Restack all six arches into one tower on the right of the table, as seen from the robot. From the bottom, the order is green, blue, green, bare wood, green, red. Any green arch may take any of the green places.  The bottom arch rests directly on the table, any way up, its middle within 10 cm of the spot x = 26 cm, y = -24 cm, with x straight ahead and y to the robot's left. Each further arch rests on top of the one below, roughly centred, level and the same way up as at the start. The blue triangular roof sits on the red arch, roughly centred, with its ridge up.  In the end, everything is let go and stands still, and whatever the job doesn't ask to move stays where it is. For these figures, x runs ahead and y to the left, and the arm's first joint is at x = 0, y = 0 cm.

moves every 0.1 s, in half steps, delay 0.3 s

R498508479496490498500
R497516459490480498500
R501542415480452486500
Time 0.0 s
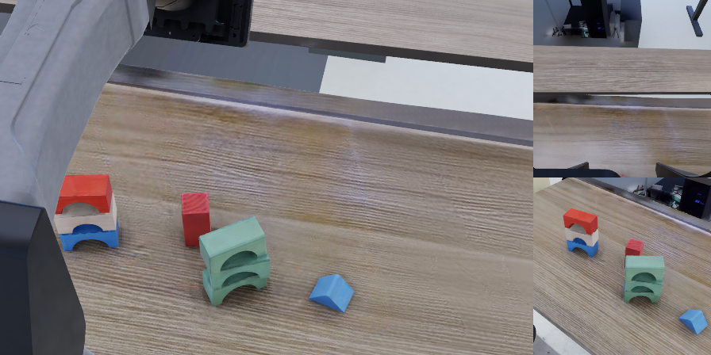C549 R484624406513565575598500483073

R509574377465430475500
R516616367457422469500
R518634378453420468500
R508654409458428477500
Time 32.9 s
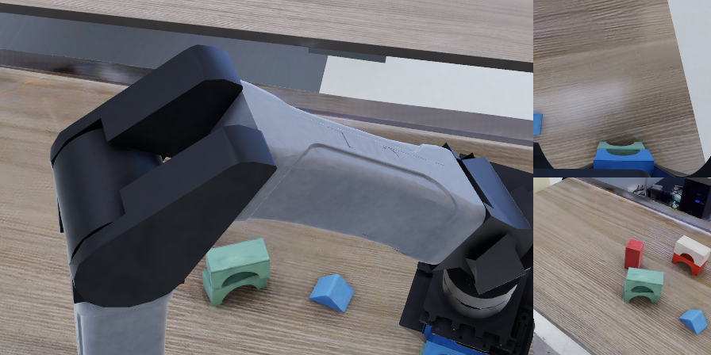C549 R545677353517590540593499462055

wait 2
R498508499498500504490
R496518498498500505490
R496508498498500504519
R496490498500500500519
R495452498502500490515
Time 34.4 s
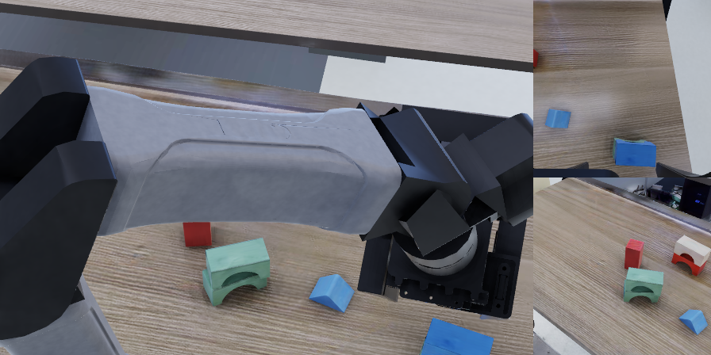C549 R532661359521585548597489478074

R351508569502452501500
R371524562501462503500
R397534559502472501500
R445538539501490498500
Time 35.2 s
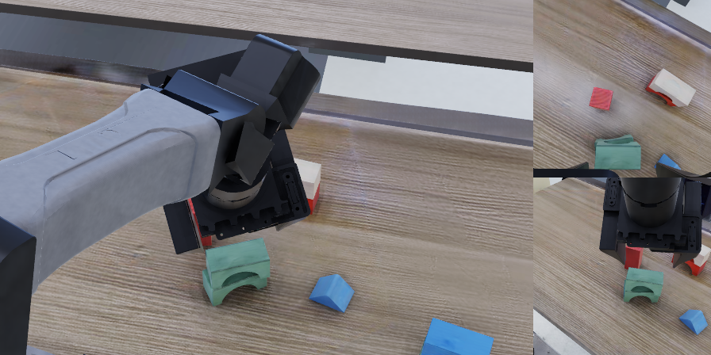C549 R492666379492584553595491529074

hold
R499504497
R498506495
R498504495
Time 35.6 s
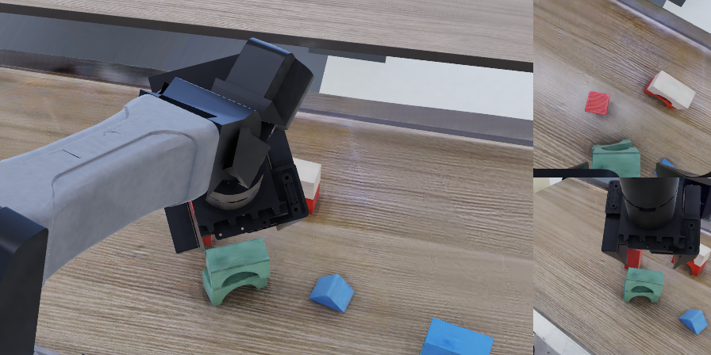C549 R493667380494584554596490526074

R500502496
hold
hold
hold
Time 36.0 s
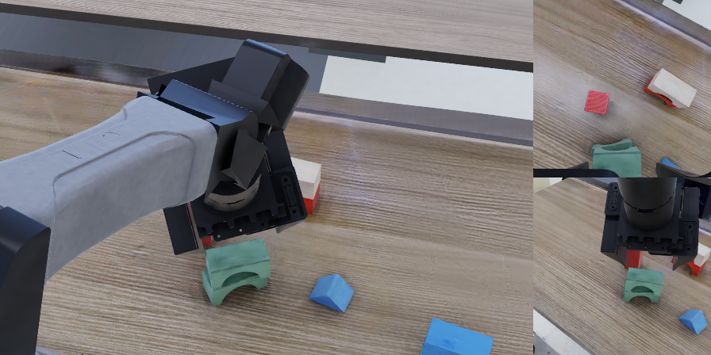C549 R493668380495585553596490525074

hold
R495522496490498507500
R492544490481496513500
R493558490476496513500
R495558496479496512500
R499534502490498508500
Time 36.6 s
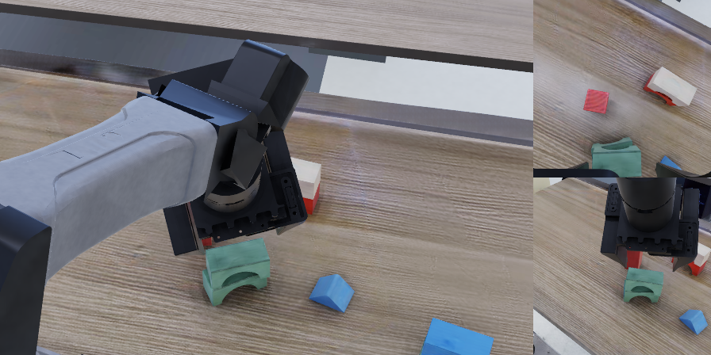C549 R493669379495586551596491525074

R502516505
R502504505
R502502505
R500502504
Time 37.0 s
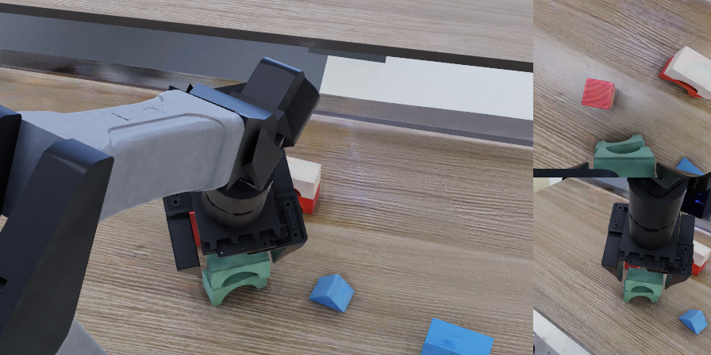C549 R492677378489590541597500526074

R501502503
hold
hold
hold
hold
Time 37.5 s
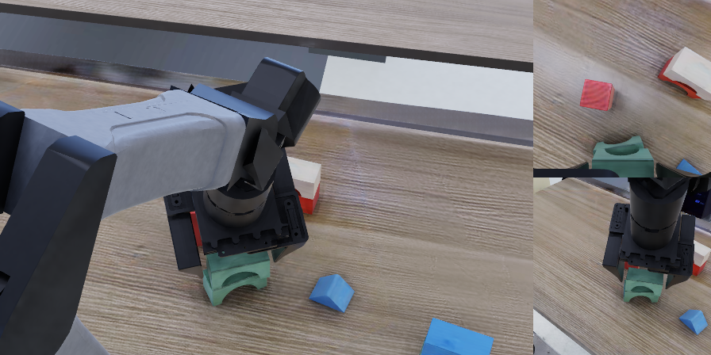C549 R492678378489590542597500526074

hold
hold
hold
hold
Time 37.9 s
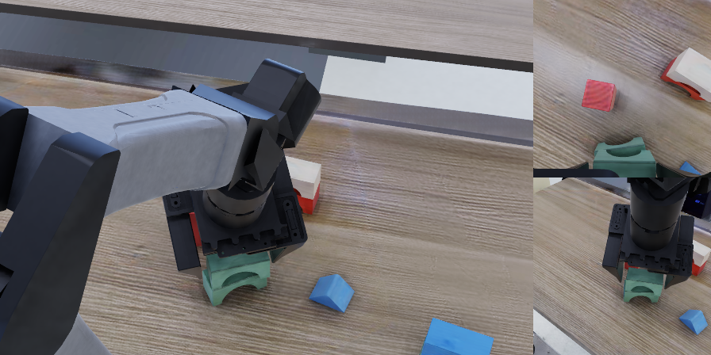C549 R491678378488590541596501527074

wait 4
R501498503501500498475
R501498503501500498475
R502494501501500498487
R500490500503500497492
R499468497510500493492
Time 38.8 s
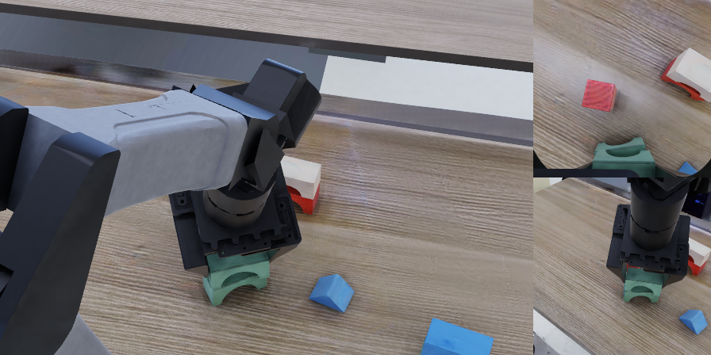C549 R491678378488590542596501527059

R498444495516500490492
R524424476513508491490
R551420455503516497490
R593432435495536502490
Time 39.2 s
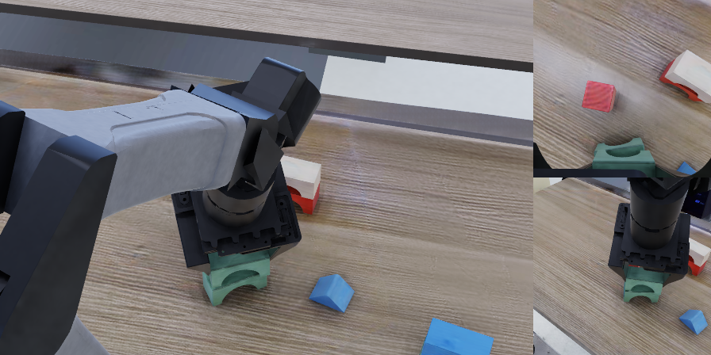C549 R492676379489589544596499527057

R612444423491546505490
R619466416490552508490
R621482416490552513490
R624500420492550514490
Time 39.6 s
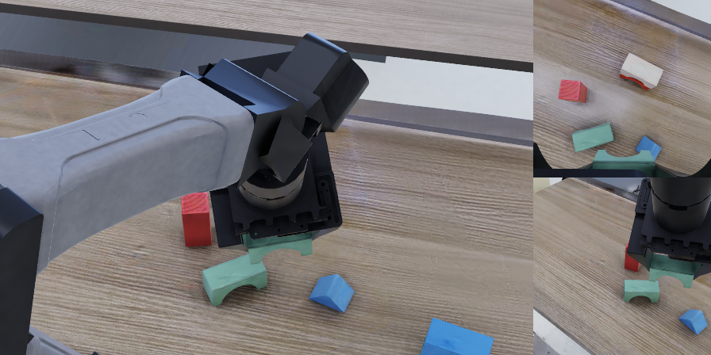C549 R505662374502586551599492511057

R624510424494548513490
R608536441496538509490
R592554456498528505490
R554558478498514504490
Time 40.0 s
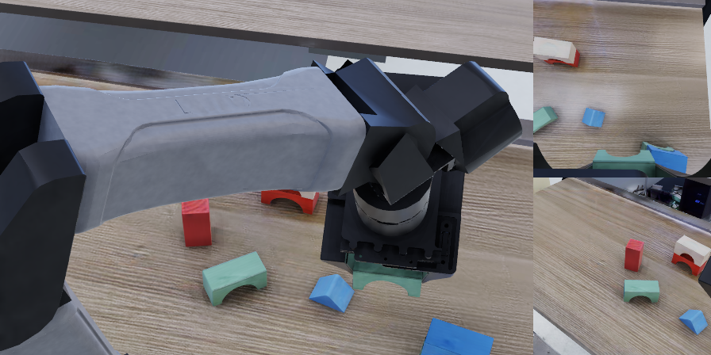C549 R530659361515588545597495478057

R530550492498506504490
R514524502
R506512501
R500506500
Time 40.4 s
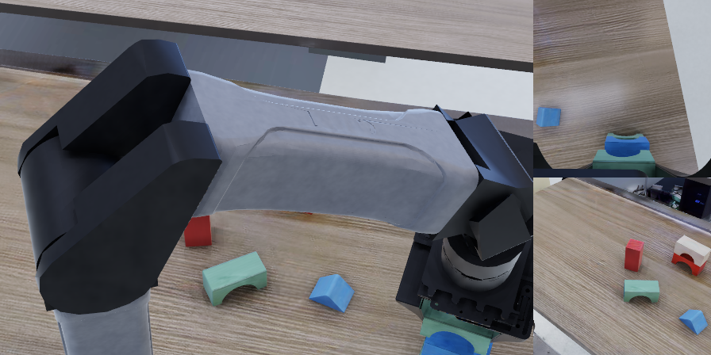C549 R544668353516590541593500464057

R498506499
R496508498
R496506498
R495506498
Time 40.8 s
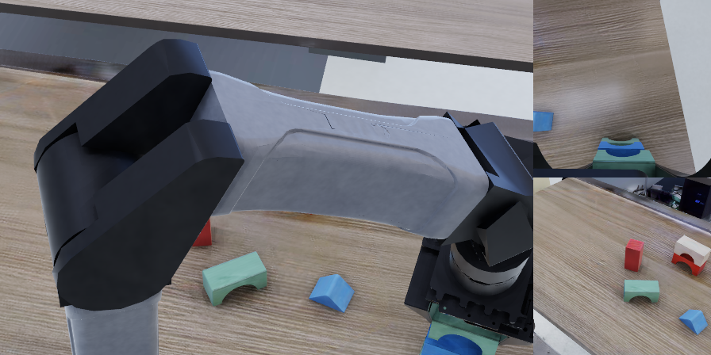C549 R545669354517590541593499464057

R495508498
R495508498
R495506498
R496504498
R498502499
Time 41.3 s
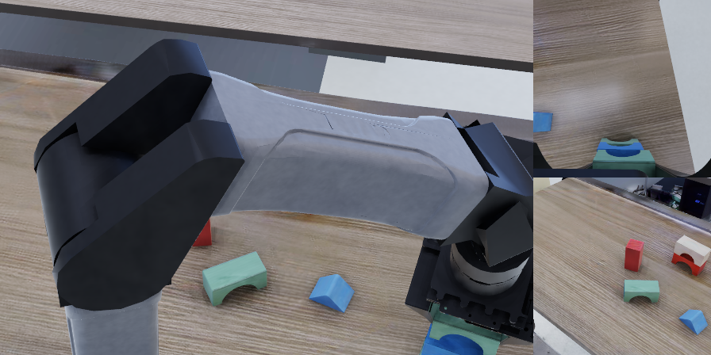C549 R545669354517590541593499464057

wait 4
R496510498498500504490
R495520498498500505490
R495510498498500504518
R496494498501500498518
R496454498504500486514
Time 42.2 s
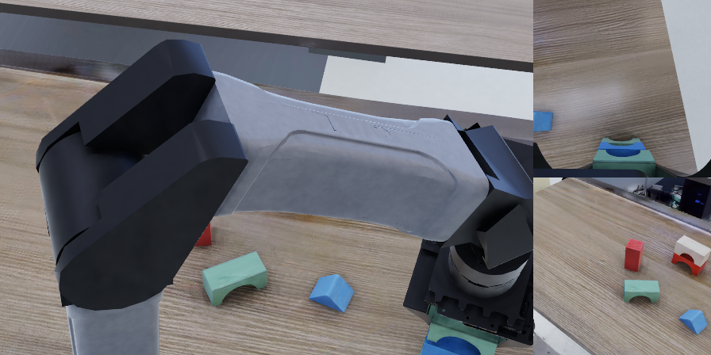C549 R545670354516590540593500464057

R496418498506500476500
R470400524505506478500
R441402548504512486500
R404436586502508501500
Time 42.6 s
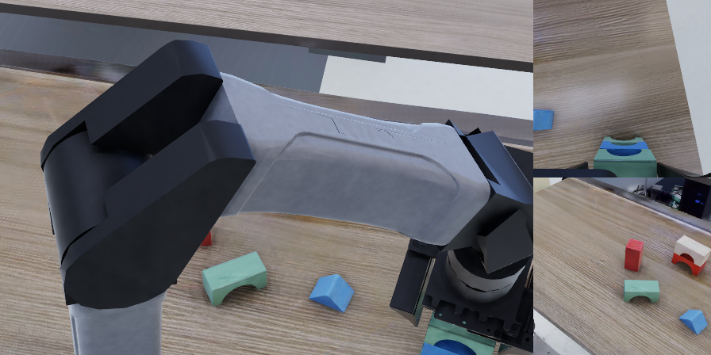C549 R544670353516590540593500464074

R382468611500504511500
R379494623498502514500
R382504625498502514500
R396512629500504511500
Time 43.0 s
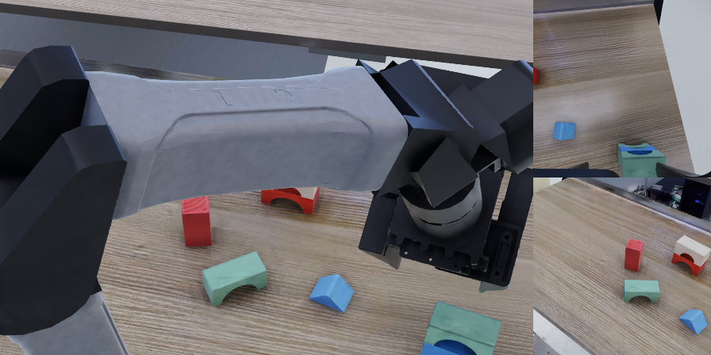C549 R534656366524587544593493464073

R407522633501502507500
R429538628501502503500
R446542625504502500500
R477534590505504498500
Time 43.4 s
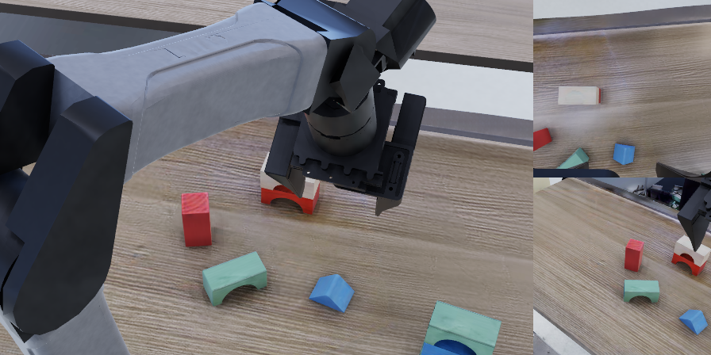C549 R515659385514590542596499471073

R498524563508506497500
R511502538509506495500
R514488528510504493500
R510484522509502495500
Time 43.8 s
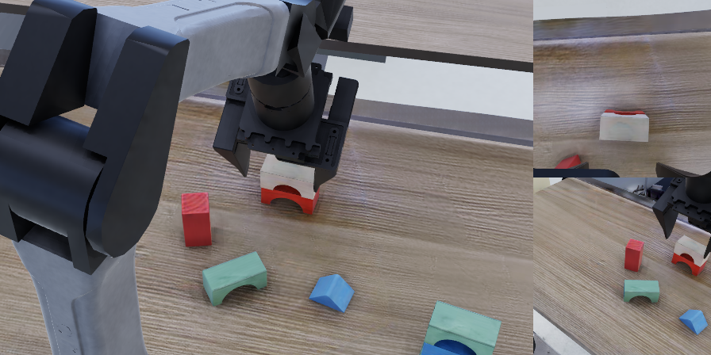C549 R504671400508592538596502474073

R508486517506500496500
R506486516506500496500
R506486516506500496500
R507486514506500496500
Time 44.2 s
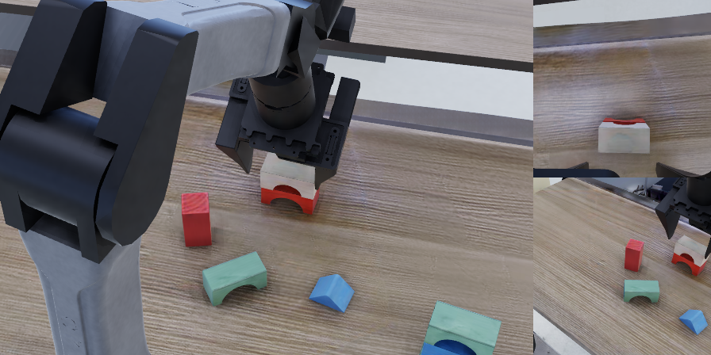C549 R505671402510591540596502472073

R506488511
R504492506
R501496503
hold
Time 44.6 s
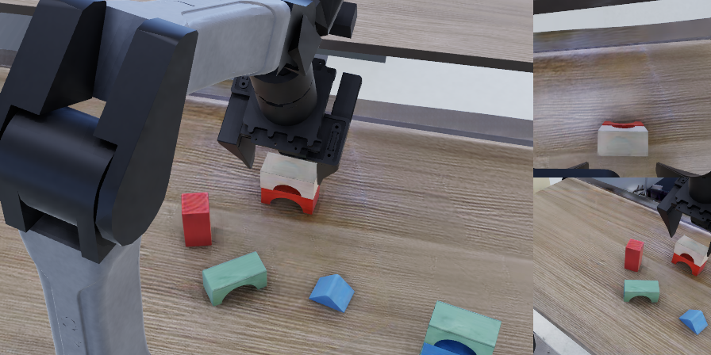C549 R506670403511590541596501472073

hold
R505518513
R509538528503500499500
R507552529
R504560521497500501500
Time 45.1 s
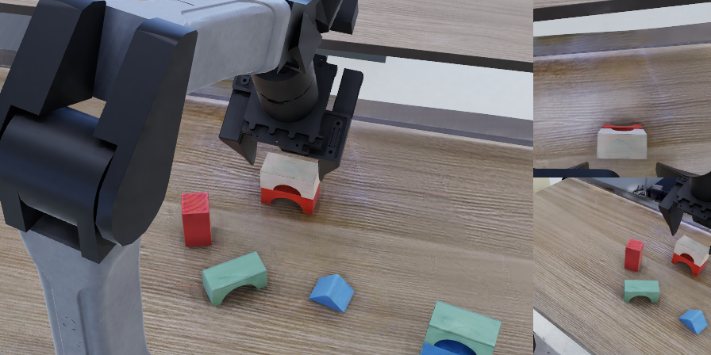C549 R506670404512590542596501472073

R498540510
R495528502
R493518497
R492516494
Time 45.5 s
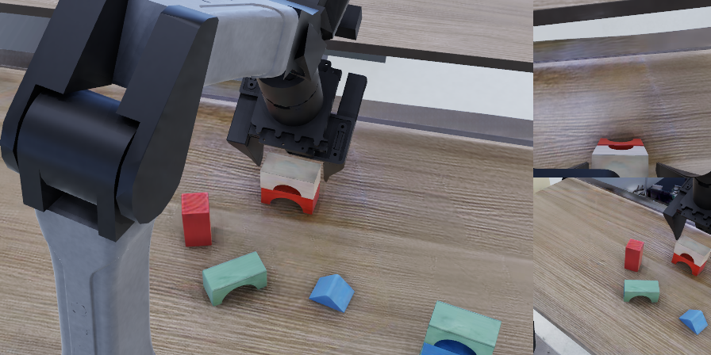C549 R508675408512590543596500471073

R491518491
R491518491
R492518490
R493516490
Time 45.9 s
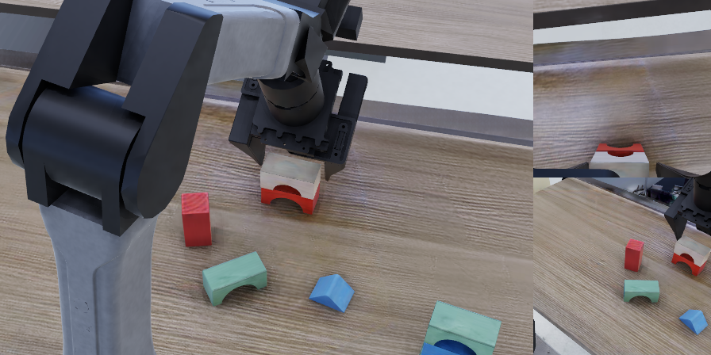C549 R508676409513589544596500471073

R495512491
R497504497
hold
hold
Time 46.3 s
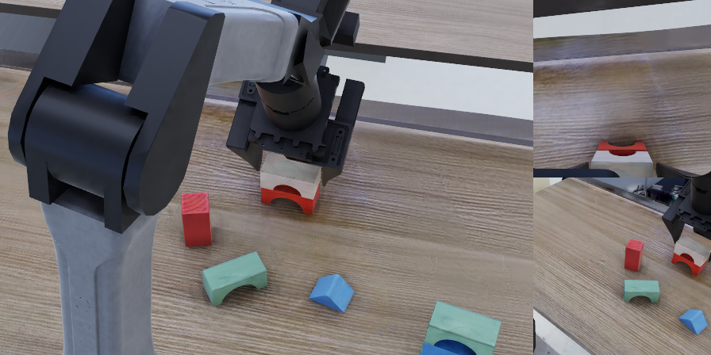C549 R507678408512590542596501471073

hold
R500498500500500500476
R501498498500500500476
R501494498500500500488
R501492498502500501492
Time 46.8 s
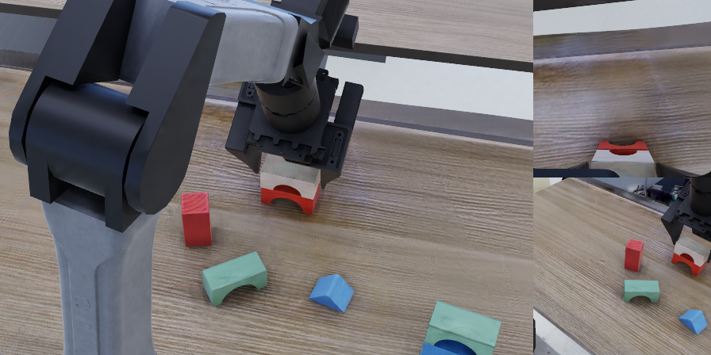C549 R507678408512590542596501471067

R499466497505500498492
R498442495511500496492
R512414459508496497490
R527392425503492499490
R554394384500494500490
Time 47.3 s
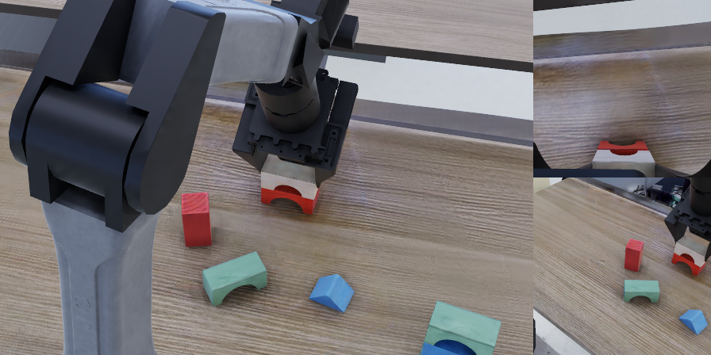C549 R507677408512590542596501471058

R577406359
R585424350497494501490
R585432352498492499490
R588446358500492496490
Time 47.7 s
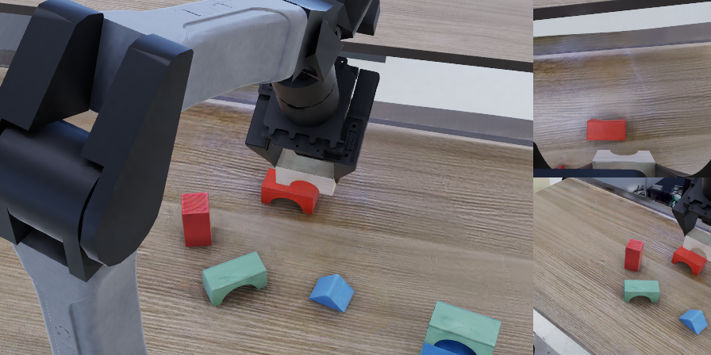C549 R513665397514589543595500470058

R596454361502492495490
R593480373502494495490
R589504386503496497490
R559530432502492501490
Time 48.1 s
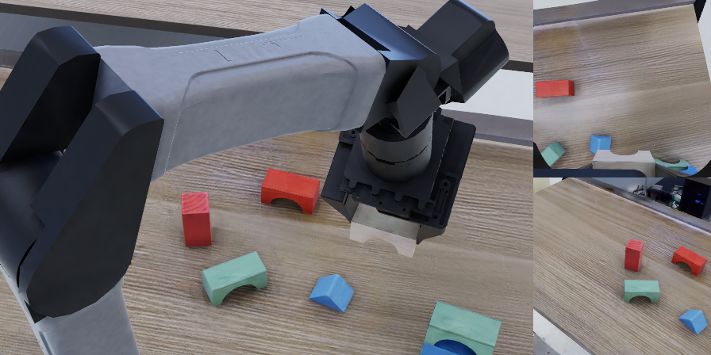C549 R530658372516590540593499463058

R532540468503490503490
R517518497504488500490
R509502509506490496490
R509496509505492494490
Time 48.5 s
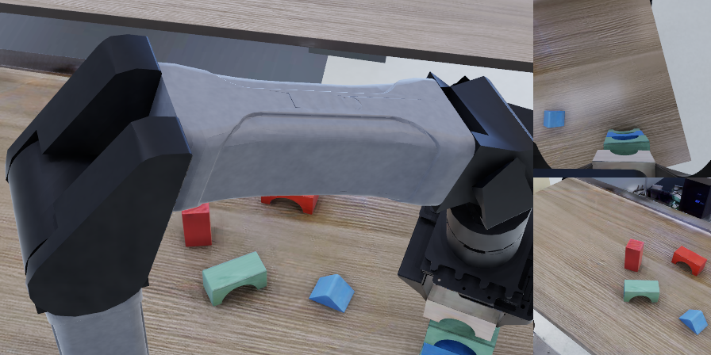C549 R544660353518591538591499459058

R508496506504494495490
R507496503504496495490
R505496502506496496490
R505496504
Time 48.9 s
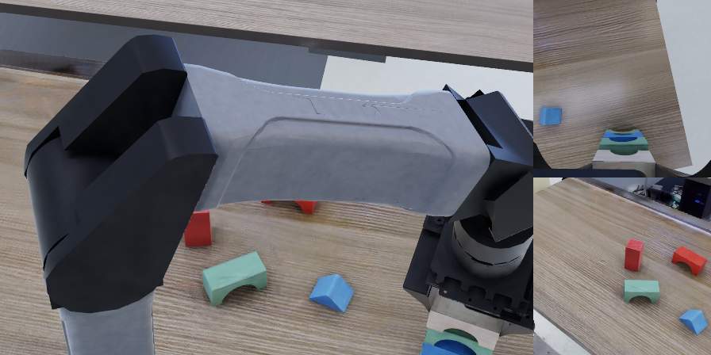C549 R544662353516591538592500462058

R503496503
R502496501
R501496498
R502496496
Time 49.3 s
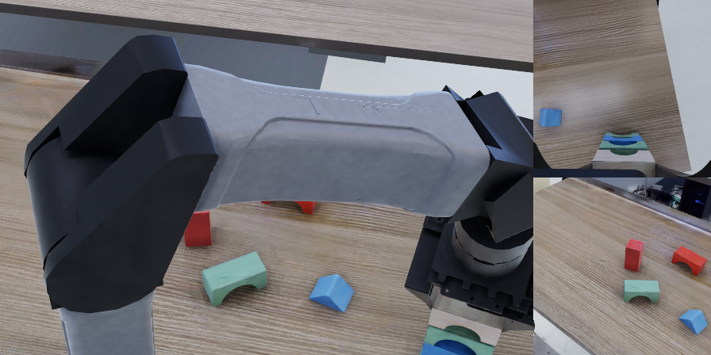C549 R545662354516590540593500464058

R501496498
R501498498
hold
hold
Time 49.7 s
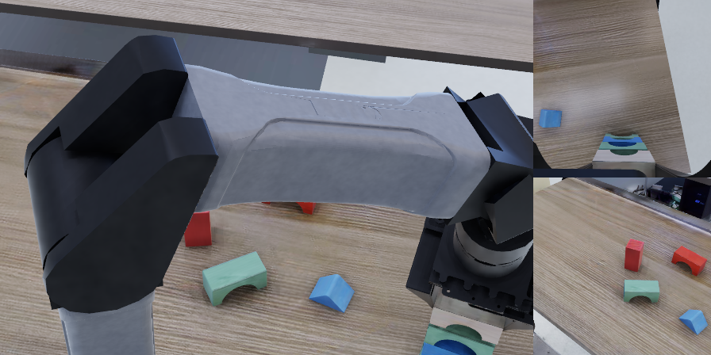C549 R545662354516590541593500464058

R498504499497502501490
R498510499498502505490
R498502499497500501517
R500492500499500497517
R500456500502500486514
R500420500508502473500
R456416509507486475500
